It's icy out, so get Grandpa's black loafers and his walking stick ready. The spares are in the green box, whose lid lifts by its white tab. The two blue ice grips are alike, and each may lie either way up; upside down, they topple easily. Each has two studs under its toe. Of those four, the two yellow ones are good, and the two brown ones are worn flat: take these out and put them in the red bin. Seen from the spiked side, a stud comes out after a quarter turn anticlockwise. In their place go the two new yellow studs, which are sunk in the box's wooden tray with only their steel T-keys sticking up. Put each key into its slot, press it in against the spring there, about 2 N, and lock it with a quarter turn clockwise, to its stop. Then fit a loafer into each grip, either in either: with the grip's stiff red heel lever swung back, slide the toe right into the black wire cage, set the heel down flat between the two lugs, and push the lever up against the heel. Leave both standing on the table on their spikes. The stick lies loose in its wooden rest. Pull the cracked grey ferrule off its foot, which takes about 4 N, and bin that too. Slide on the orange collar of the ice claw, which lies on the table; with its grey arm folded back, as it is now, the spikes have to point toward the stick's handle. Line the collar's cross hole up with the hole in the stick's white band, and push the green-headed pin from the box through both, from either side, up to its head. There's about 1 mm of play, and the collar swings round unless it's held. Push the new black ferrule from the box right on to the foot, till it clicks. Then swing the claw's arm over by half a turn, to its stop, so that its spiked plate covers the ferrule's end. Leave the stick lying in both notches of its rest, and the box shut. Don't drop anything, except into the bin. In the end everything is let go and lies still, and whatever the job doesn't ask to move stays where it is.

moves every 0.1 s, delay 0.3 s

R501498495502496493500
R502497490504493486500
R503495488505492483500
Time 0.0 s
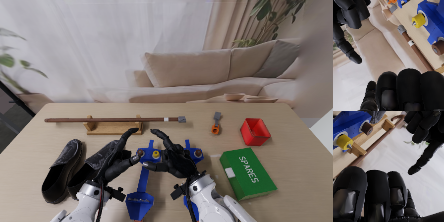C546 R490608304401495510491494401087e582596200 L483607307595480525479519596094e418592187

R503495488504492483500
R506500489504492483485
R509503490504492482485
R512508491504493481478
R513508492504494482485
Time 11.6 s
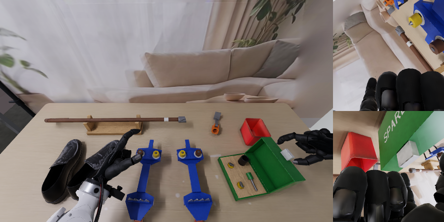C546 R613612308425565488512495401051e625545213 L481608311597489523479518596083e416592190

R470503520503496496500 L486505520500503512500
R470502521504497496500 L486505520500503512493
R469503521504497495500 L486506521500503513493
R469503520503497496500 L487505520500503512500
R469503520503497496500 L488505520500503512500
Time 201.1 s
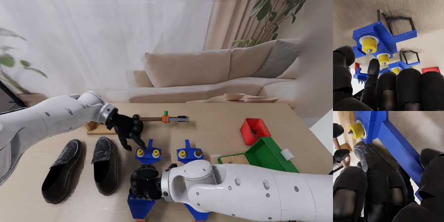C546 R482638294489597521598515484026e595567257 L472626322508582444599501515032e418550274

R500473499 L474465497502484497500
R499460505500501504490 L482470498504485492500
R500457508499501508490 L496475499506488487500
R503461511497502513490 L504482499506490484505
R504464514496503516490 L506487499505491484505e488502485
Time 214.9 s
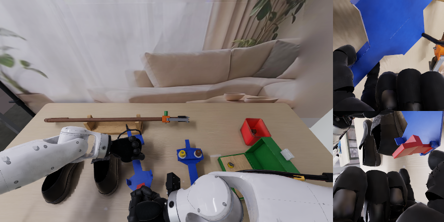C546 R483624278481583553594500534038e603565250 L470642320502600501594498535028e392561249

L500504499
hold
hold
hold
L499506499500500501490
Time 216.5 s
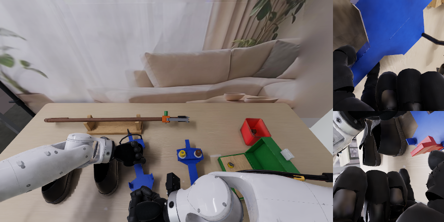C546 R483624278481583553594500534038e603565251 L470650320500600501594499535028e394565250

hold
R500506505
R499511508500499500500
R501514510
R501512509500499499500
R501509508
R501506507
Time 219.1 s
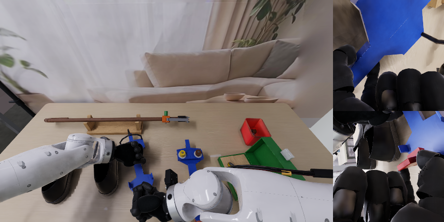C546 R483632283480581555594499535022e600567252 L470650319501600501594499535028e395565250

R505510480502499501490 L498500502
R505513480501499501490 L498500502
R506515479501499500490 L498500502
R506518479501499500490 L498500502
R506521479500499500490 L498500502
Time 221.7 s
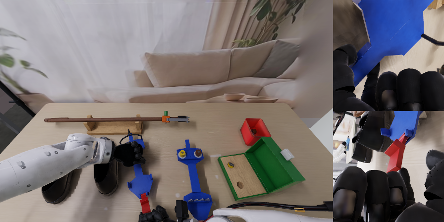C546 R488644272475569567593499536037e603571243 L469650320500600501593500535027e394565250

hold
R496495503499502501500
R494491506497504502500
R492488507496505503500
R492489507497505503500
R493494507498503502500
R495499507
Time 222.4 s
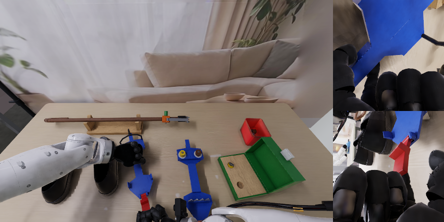C546 R486642273476571566595502532039e603572244 L469650320500600501594500535027e394565250

R498502505
R500501504500501500460
R500500502499501500460
R500500501500501500480
R500500502500500500480
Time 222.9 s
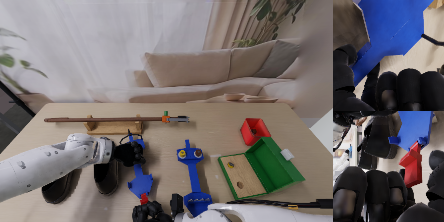C546 R484640276477572565596505529023e602573244 L469650320500600501594499535027e394565250

R501500502500500500480
hold
hold
hold
hold
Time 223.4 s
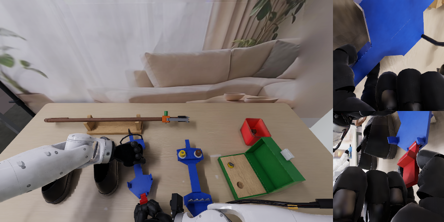C546 R484641276477572565596505529023e601573244 L469650320500600501594499535027e394565250

R501501501
R501503500
R501504499
R501505498
R501506497
R502507497
R502506497
R502506497
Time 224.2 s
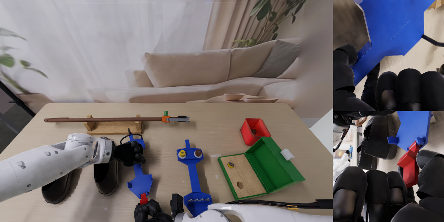C546 R484641276476572565596506528023e601573244 L469650320500600501593499536027e394565250

R502506497
R502506497
R502506497
R502506497
R502506497
R502505497
R501503498500500499522 L500500501501500500520
R500500499500500500522 L501500502501499500520
R500501499500500500517 L501500502501499500516
R500500497 L499499503
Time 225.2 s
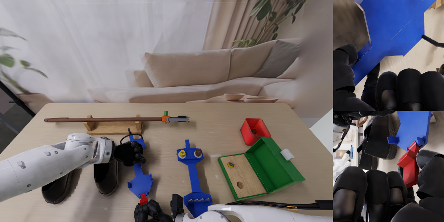C546 R484641276476571566596506528023e601573244 L469650320500600502593499535026e394565250

R500501497 L499499503
R499501497 L498499503
R499500497 L498499503
R499500497 L498500502
R499500497 L499500502
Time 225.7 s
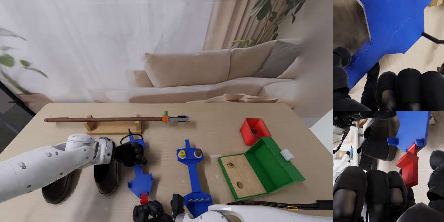C546 R484641277477571566596506528040e602573244 L470650320500600502593499536039e395565249

R499500497
R499501497
R499501498
hold
hold
hold
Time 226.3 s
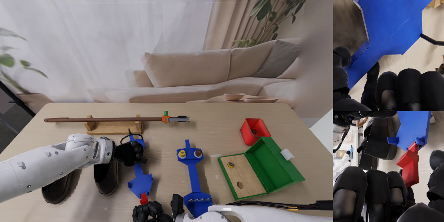C546 R484641276476571566596506528040e602573244 L470650320500600502593499536039e394564249

R504486489 L500482500
R509471478 L500465499
R509458486499500500500 L495454500501495497500
R507453500498499499500 L489455498500491496500
R512466520497498497500 L480469495500491496510
R518483529496498495500 L476480494501492495510
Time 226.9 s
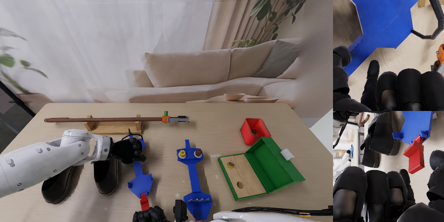C546 R487633270477573564596505528040e606569242 L469639320502600502592498539039e390561246

R523492536496499493500 L473488493501492495505
R523493536495498493500 L470493493502496496518
R523493537495498494500 L468498492502500496518
R523494537495499494500 L465501493502500497508
R524495537495499493500 L463503494503500497519
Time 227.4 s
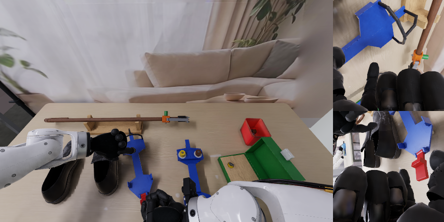C546 R495624280481581555594500533040e611559244 L457628318510599505585489551057e381553237

R524494537495498493500 L463503493503500497518
R522493536494498493500 L463504493502500497508
R522493536494499493500 L471503494504503496500
R522494536495499494500 L478503495506506496500
R521495533495499494500 L483503496505507496500
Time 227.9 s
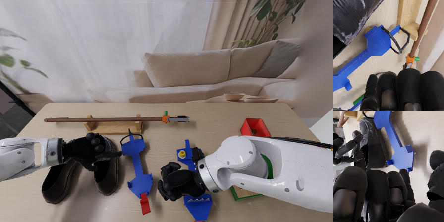C546 R505622293488589544592494538040e611553249 L442628316516598509585481550082e378549231

R514496523497500496500 L489503498503504498500
R511497519498500497500 L493502499503503498500
R511498516497499497500 L496501497503504498500
R511498517498499497500 L495503498502504498500
R509498514498499497500 L497502498502504498500
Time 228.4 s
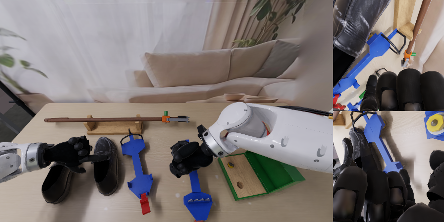C546 R515620307495594535590489541040e607548255 L433628315524596517587471539082e377549230

R508499511498500497500 L497502499502503499500
R506498510 L498501499
R505499509499500499500 L499501498501502499500
R505499508499499499500 L499501498502502498500
R505499508499500498500 L498501499501502499500
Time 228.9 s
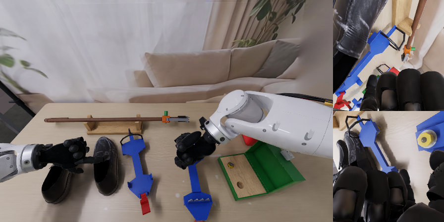C546 R519619312499595531589487543040e604546259 L431629315527594519588468534082e378550231

R505499508 L498502498501502499500
R503499505
R502499503
L501501498
L501501498
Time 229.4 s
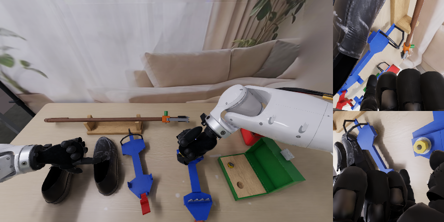C546 R521619315501596529589486544040e603545261 L430628315530593521589465530082e379551231

L501501499
hold
hold
hold
hold
hold
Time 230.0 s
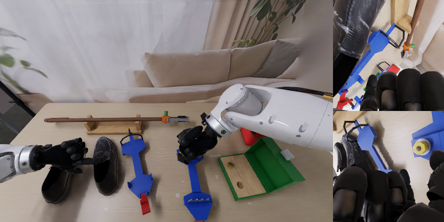C546 R521619315500596529589486544040e603545261 L430629314530593520589465530082e379552232

L504510502
L507518504
L507517503
L504513504499499500500
L503512504
L504511503
L503510503
L502508503
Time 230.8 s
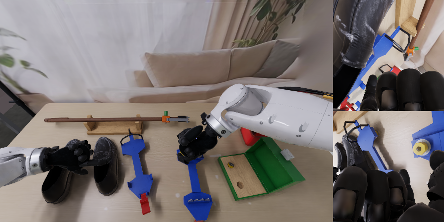C546 R521619315500596529589486544040e603545261 L433636316530593520589465531082e382556235

L501505502
L502505501
L502506501
L503507501
L501505501
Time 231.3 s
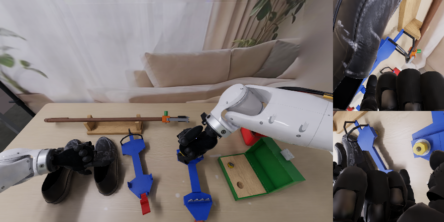C546 R521619316500596529589486544040e603545261 L434639317530593520588465531082e383559237

L500502501500499500460
L500500501500499500460
L499500501501499501460
L498501501501499501460
L498501501500500501460
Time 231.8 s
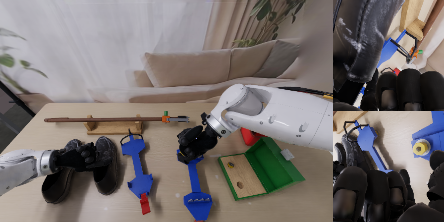C546 R521619316500596529589486544040e603545261 L435641317530593520588465531062e384560237

hold
L498501501
L498501501
L498501501
L498501501
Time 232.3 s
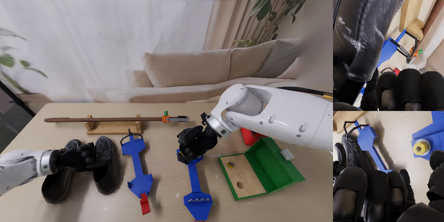C546 R521619316500596529589486544040e603545261 L435641317530593520589465531062e384559237

L498501501
L498501501
L498501501
L498484501
L498468501
L500455502
L503453504
L509450501500500498490
L514446499499500498490
L528452493498501497490
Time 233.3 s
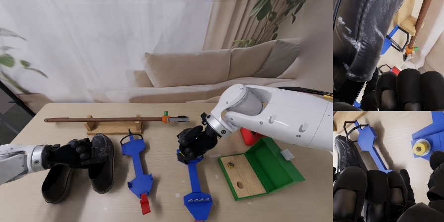C546 R521619316500596529589486544040e603545261 L434631316528594519589467532062e380553233

L539461489496502496490
L543478486495503497490
L539489489497502497490
L537495489497501497490
L525497492498501498490
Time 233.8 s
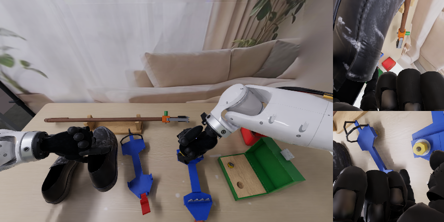C546 R521619316500596529589486544040e603545261 L448611312532594511588466533062e376545228

L525497492497502498490
L530497491496501498490
L539496487496502497490
L525496491497502497490
L519504495498501498490
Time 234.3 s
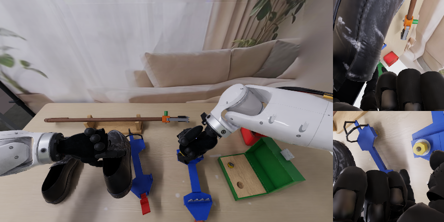C546 R521619316500596529589486544040e603545261 L460610308534594506587466534062e377546230

L517510498
L519512496499501499490e506516504
L511506497e504512501
L504505501
L500508504502500500490
